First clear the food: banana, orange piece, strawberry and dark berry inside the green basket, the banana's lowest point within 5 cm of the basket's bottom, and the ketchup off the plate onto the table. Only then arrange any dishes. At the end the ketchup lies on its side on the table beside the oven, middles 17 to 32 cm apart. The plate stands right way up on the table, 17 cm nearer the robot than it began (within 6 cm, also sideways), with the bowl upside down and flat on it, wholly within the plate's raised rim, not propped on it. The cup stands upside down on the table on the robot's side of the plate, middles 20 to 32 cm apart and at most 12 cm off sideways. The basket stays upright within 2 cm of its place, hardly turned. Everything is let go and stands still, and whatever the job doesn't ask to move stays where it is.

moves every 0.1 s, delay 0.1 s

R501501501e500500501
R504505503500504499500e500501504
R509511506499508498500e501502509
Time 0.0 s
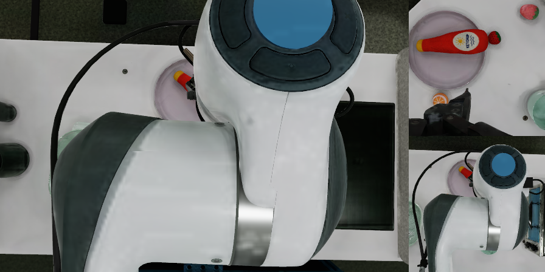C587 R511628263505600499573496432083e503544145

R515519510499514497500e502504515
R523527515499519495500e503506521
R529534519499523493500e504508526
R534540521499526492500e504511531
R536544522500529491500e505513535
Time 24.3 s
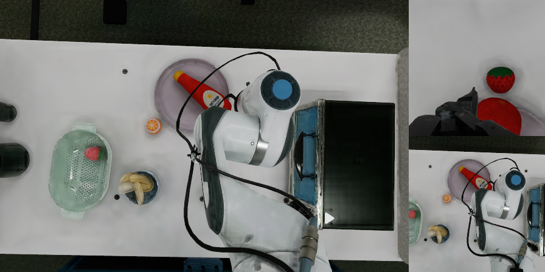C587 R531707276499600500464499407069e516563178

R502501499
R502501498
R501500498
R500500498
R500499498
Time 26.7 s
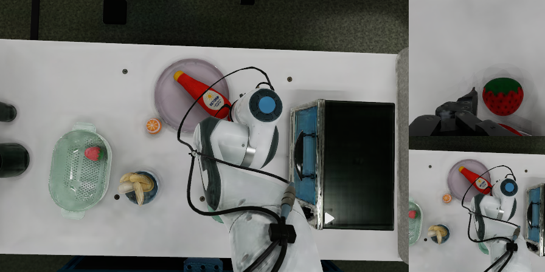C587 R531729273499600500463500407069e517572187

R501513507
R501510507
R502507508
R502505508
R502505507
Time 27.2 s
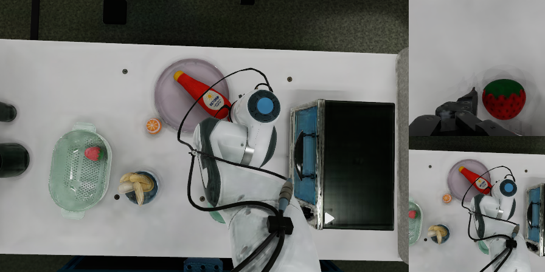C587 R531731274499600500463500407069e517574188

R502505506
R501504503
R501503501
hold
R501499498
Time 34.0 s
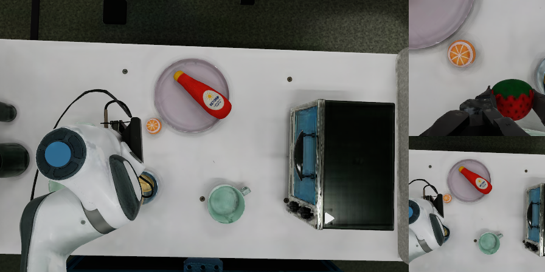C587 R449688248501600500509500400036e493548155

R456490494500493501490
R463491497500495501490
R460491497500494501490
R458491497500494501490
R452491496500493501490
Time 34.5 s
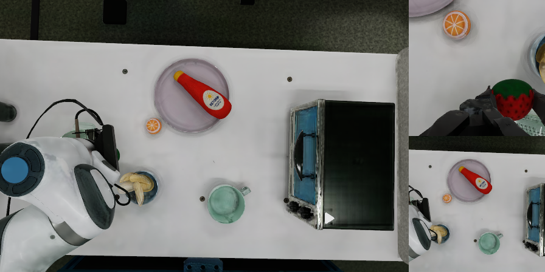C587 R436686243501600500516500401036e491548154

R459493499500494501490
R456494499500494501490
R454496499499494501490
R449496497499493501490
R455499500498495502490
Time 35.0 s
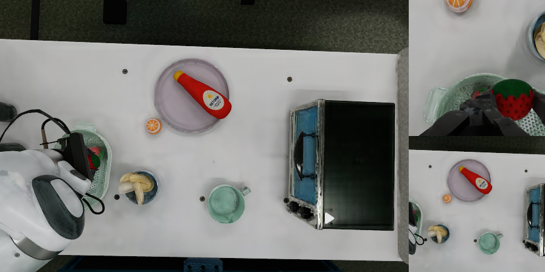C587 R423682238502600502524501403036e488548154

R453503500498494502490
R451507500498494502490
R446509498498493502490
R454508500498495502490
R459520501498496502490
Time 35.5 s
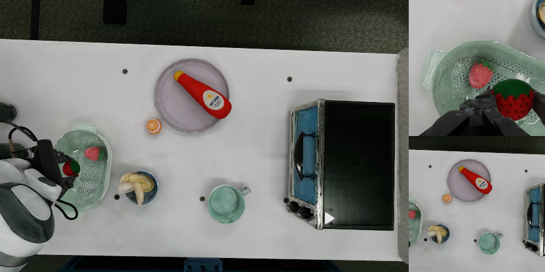C587 R409683234502600502532501405036e484550157

R466531504498496502490
R467542504498497502490
R470536507498498503490
R474540510499499504490
R479543513499499504490
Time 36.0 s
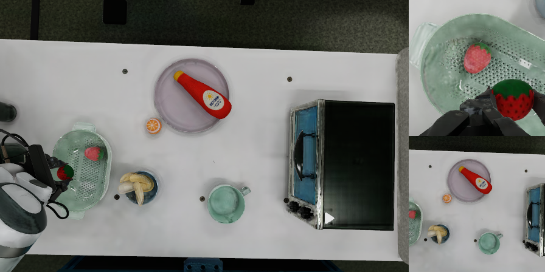C587 R403693231503600500536499407036e480555163

R483548514500500503490
R484540512500500503490
R483543511500500503490
R483545511500500503490
R483548512500500503490
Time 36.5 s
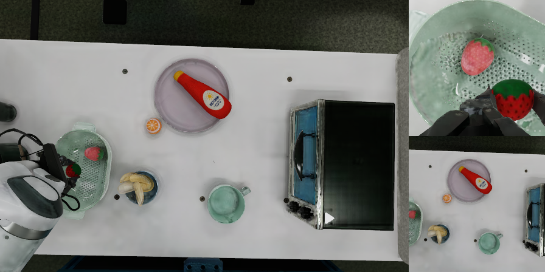C587 R403707231503600500536499407036e477561170

R484542512500501503490
R484539512500501503490
R484534512501501503490
R484530512501500503490
R485527511501500503490
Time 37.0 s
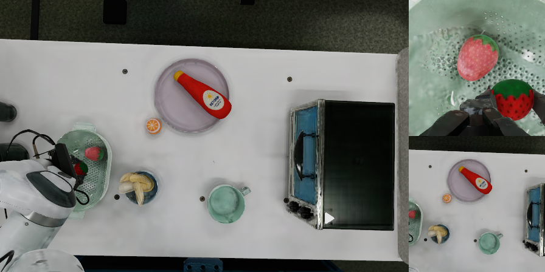C587 R403720231503600499536498407036e474567176

R485524511501500503490
R486521511501501503490
R486519511501501503490
R487518511501501503490
R487518511
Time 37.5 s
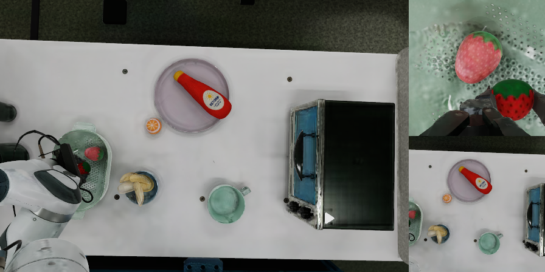C587 R402725231502600499536499407036e472570178

R487519511
R487517511
R487514511
R487511510
R487509510
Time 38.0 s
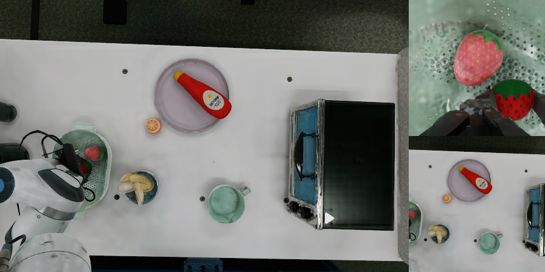C587 R402728232502600499536499407036e471572179

R487508510
R489508509
R492507506
R496505503
R499501501
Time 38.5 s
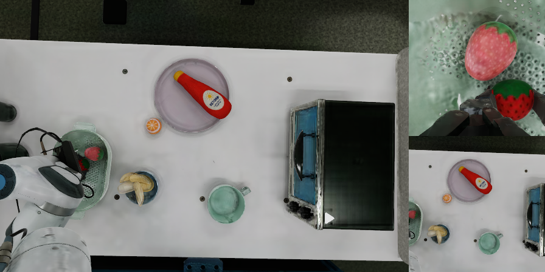C587 R399730234500600500535500406036e470574181

hold
R502497500
R502497499
R502497499
R502497499
R502497499
R502497499
R502497499
R502497499
R502497498
R502498498
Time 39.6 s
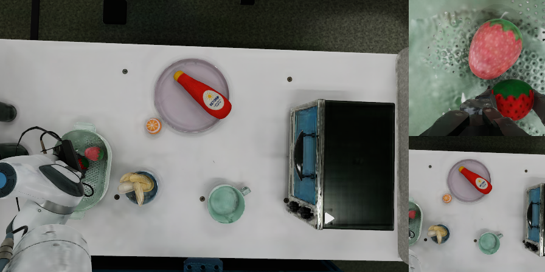C587 R398730235500600500535501406036e470575181

R503499497
R503500497
R503500497
R502500498
hold
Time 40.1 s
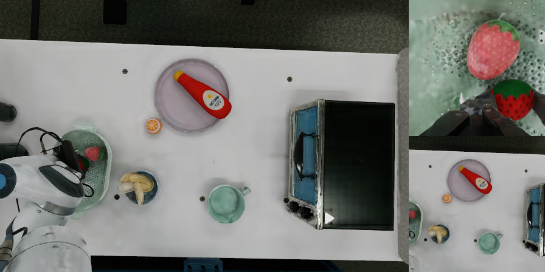C587 R399730234500600500535500406036e470574181

hold
hold
hold
R500500501499500500540
R500500501499500500540
R500500501499500500540
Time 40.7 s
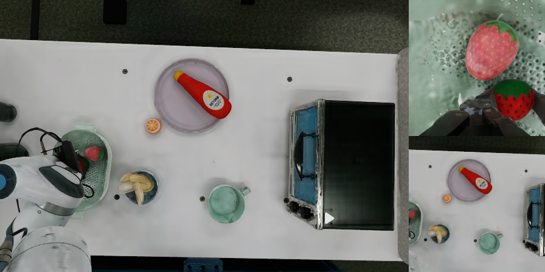C587 R399730234500600500535500406045e470574181

R500500501499500500538
R500500500499500500526
R499500500499499500515
hold
R498500500
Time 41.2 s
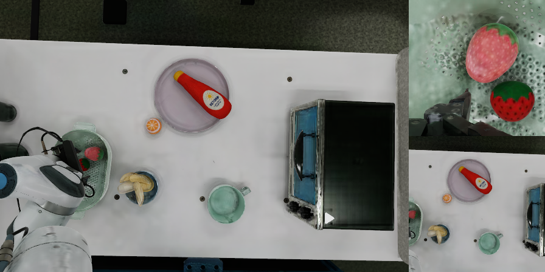C587 R400730234500600500535500406082e470574181

R497500500
R497500500
R498501499
R498502499
R499502499
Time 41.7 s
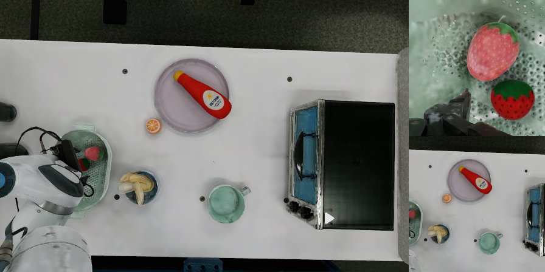C587 R399729234500600500536500407083e471574181

R499502499
R499502499
R499502499
R499479500
R499456500
R505435503
R513421506
R528432511
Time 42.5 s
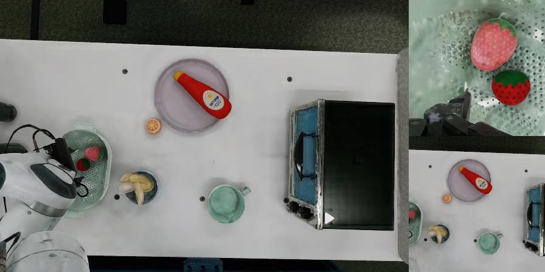C587 R398717236499600498536498407083e474569178

R540450513
R547468514
R550486515
R549496516
R548500517
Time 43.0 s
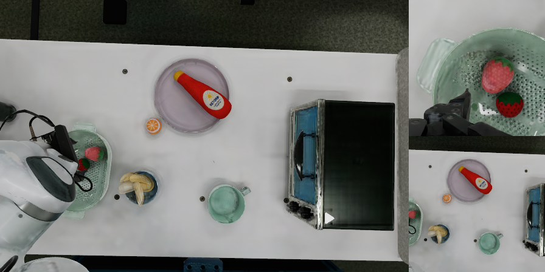C587 R412704243500600499536499407083e482561173

R534500511
R533498513
R534498515
R540498518
R533497515503501500500
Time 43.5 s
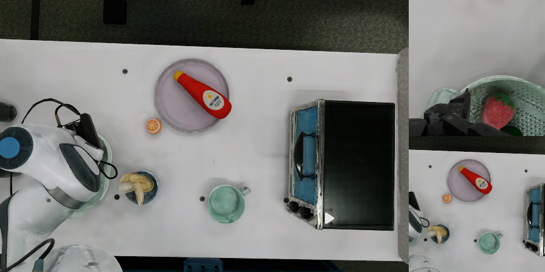C587 R425705249500600497537497407083e487560174

R536497517503501500500
R537497518503501500500
R541498520503501500500
R533498516503501500500
R534498517503501500500
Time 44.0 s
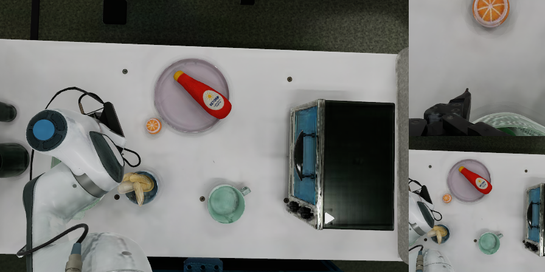C587 R438706256500600497536497407083e491560175

R535498519503501500500
R537499520503500501500
R531499518503501501500
R528499518503501501500
R523499516503501500500
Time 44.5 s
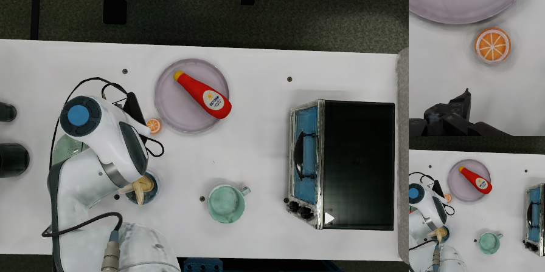C587 R450706261500600497536497407083e495561176

R519500516503500500500
R516500515503500500500
R514500515503500500500
R512500514503501500500
R510501513503501501500
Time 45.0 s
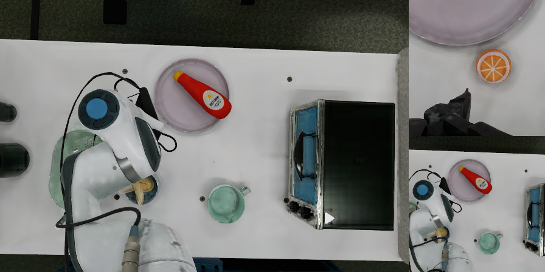C587 R457706264500600498536498407083e498561177

R509501513
R509502513
R509502514
R506502512
R504502511
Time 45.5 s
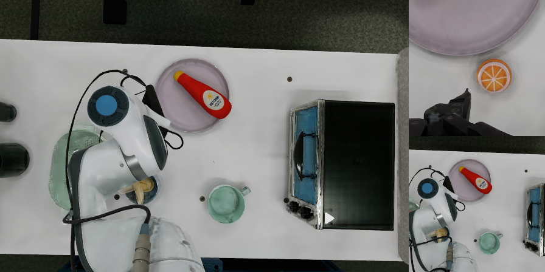C587 R460706265500600498536498407083e499561177

R501503510
R500503509
R500503509
R500503509
R500503508
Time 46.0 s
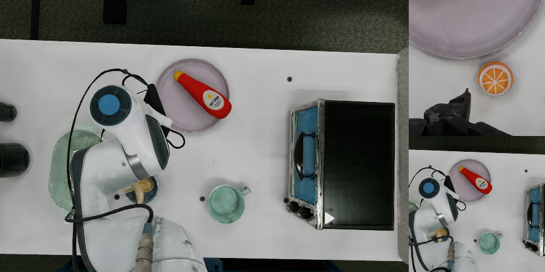C587 R460706266500600499536499407083e499561177

R500502505
R499501503
R498500501
R498499500
hold
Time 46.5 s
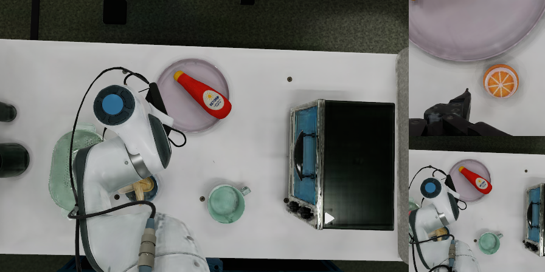C587 R460707268499600500536500407083e499561178

hold
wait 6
R501514500
R501529500
R500532500
R499541501
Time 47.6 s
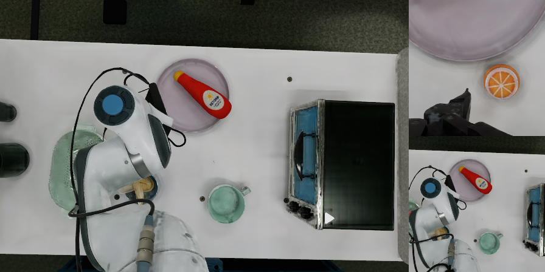C587 R460711268499600500535500406083e498563179

R500541502
R500538503
R501527505
R501523506
R501519506
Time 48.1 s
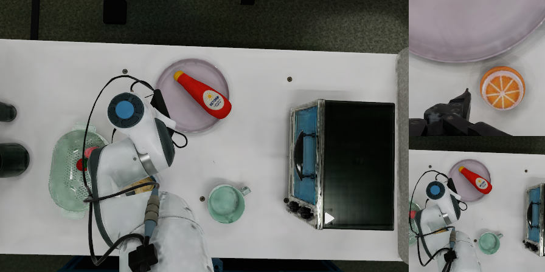C587 R460723267498600499536499407083e498569185

R501517506
R501517505
R501515504
R501515504
R501514504
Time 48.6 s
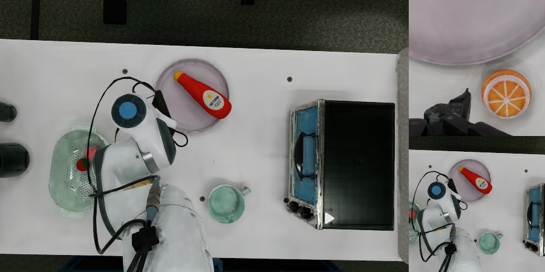C587 R460728267498600499536500407083e497572188

R501513504
R501512504
R501509504
R501506504
R501504504
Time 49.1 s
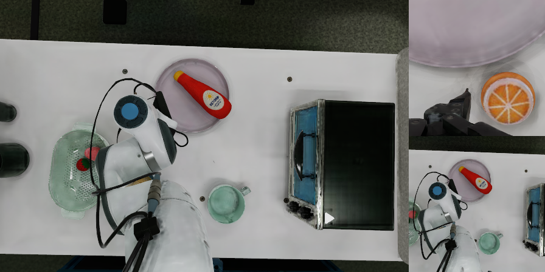C587 R460731267498600499536500407083e497574189

R501503504
R500503503
R500503501
R500502501
hold
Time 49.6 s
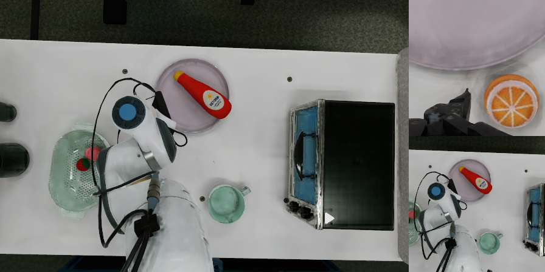C587 R460732268500600500536500407083e497575189

hold
hold
hold
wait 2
R500500499500500499460
R500500499500500499460
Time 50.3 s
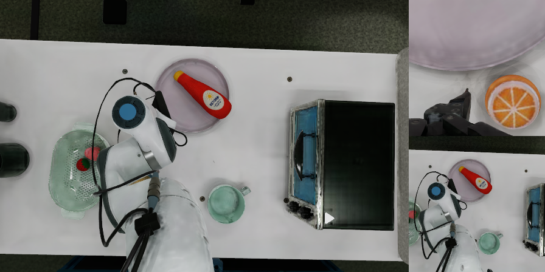C587 R460732268500600500536500407082e497575190

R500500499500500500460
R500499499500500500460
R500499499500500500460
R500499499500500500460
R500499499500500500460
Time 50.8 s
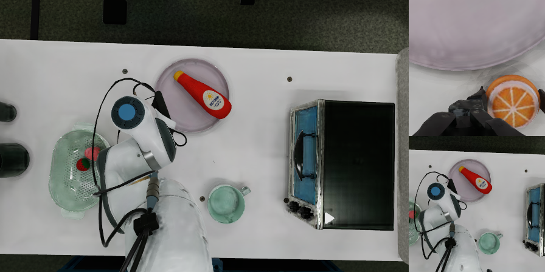C587 R460732268500600500536500407052e496574189

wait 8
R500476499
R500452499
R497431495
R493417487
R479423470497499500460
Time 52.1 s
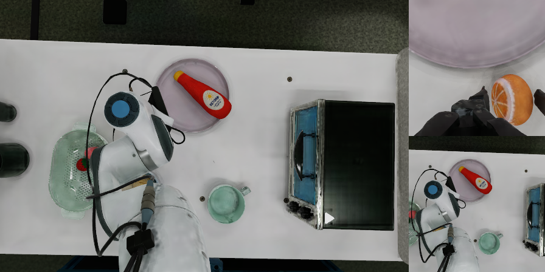C587 R459718271501600503535502406040e496569184

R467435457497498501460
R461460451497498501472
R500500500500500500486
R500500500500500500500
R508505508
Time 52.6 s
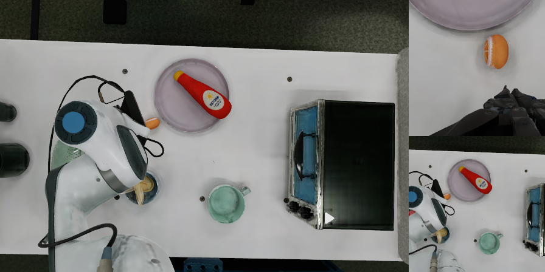C587 R450702264501600503537502407000e494558173

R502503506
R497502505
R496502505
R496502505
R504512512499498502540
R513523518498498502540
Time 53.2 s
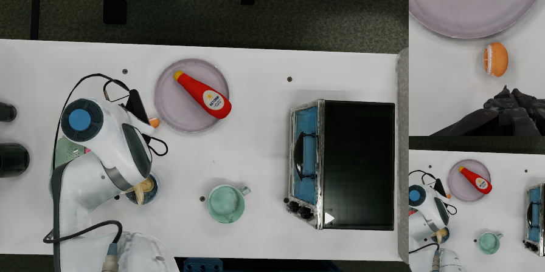C587 R451703265501600503536502407001e495560175

R520530522497499502540
R519541520497499502540
R513547517498499502540
R507547512499499501538
R502535508499499501526
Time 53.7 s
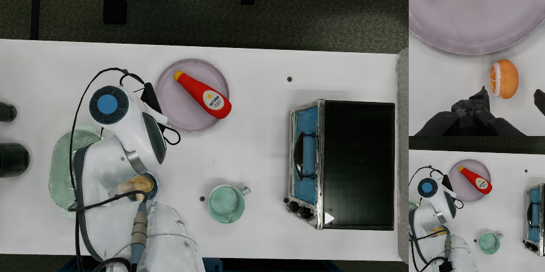C587 R457716270499600500536500407060e497566182

R501528505500498500514
R501521505
R502518504
R502517503
R502516503
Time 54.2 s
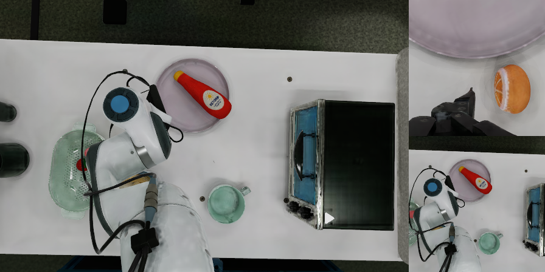C587 R457725270498600500537500407074e497572188

R501514503
R501513503
R501512503
R502511503
R502510503
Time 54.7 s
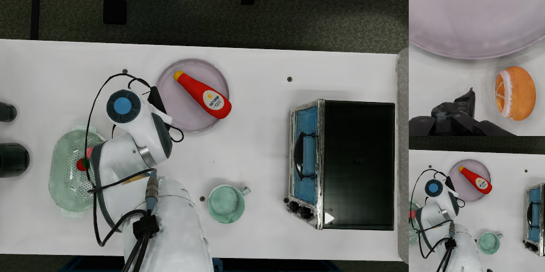C587 R457729270498600500537500407074e497575190

R502507503
R502505503
R502503503
R502502503
R502501502
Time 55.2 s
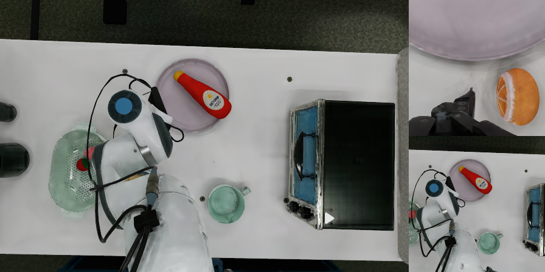C587 R457731271498600500538500407074e496576191

R501501501
hold
hold
hold
hold
R500500500500501500460
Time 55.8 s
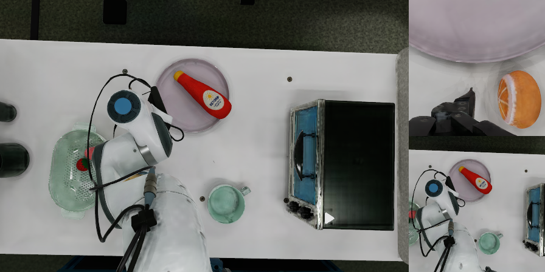C587 R457731271499600500538500408074e496576191

R500500500500501500460
R500500500500501500460
R500500500500501500460
R500500500500500500460
R500500500500500500465
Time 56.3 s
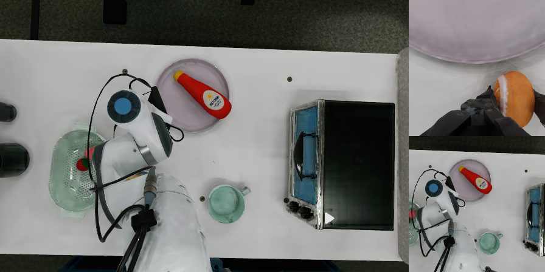C587 R457731271499600500537500407035e496576191

R500500500500500500465
R500500500500500500465
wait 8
R500477500
R500455500
R497434496
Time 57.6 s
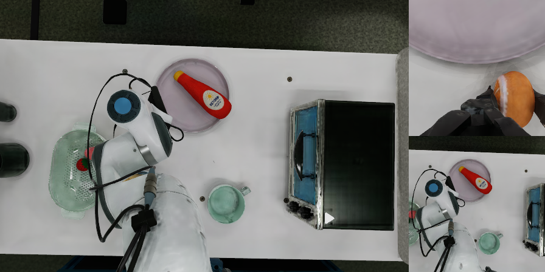C587 R457729273499600501537502407035e496574189

R494418487
R482420470497502500490
R473430455496503500490
R468453445496504500490
R467472442496504500490
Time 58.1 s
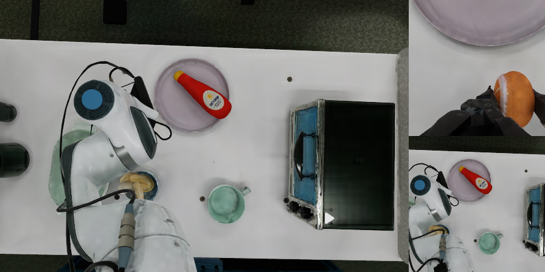C587 R449705271499600503536503407035e495564180

R468484443496504500490
R480491456496503500490
R481491459497504501490
R479489461498504501490
R474488457498504501490
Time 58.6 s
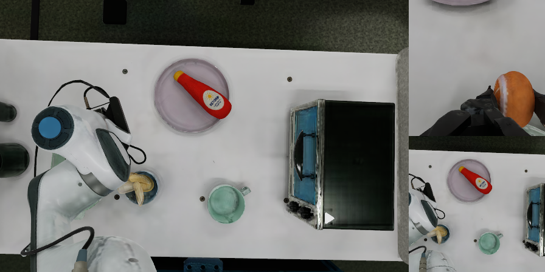C587 R438703258500600501532501405035e491559173

R479488464499503501490
R477487463499503501490
R476487462499504501490
R473486459499504501490
R480488465499503501490
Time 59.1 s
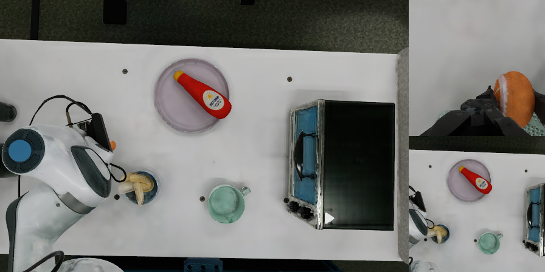C587 R427701248500600500529500404035e488557169

R479489464499503501490
R478491463499504500490
R473492459499504500490
R473504459499504500490
R476515462499503500490
